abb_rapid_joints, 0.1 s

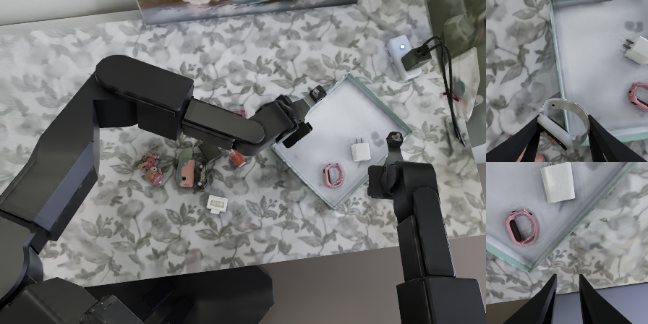R joints -79 31 99 -67 -87 -2 72, 547 -204 112, 1 0 -100, 58 -81 1, 25. L joints 66 -18 -86 86 73 55 -54, 543 44 114, 46 -10 -88, -23 -97 -1, 50. Camera 277 -22 947, 13 11 -99, 65 -76 0
T_ROB_R: MoveAbsJ [-78.8,31.3,99.0,-67.4,-87.1,-1.9,72.2], vmax, fine, tool0;
T_ROB_R: g_MoveTo 24.7;
T_ROB_L: MoveAbsJ [65.9,-18.3,-86.0,86.5,73.3,54.6,-54.0], vmax, fine, tool0;
T_ROB_L: g_MoveTo 49.9;

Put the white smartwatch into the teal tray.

T_ROB_R: g_MoveTo 25.3;
T_ROB_L: MoveAbsJ [63.2,-10.1,-83.4,73.6,71.5,50.3,-45.8], vmax, fine, tool0;
T_ROB_L: g_MoveTo 43.1;
